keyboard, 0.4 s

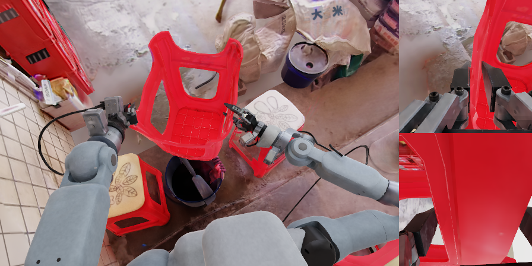R 94 771 394, -82 2 57, -4 -100 -2, 76. L -219 682 365, 5 59 80, 99 -13 3, 13. Camera 1637, 0 93 36, 100 0 0

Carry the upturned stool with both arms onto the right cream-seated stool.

R> d95 f1 w17 e7 x41 L> d96 f1 w56 e7 x13
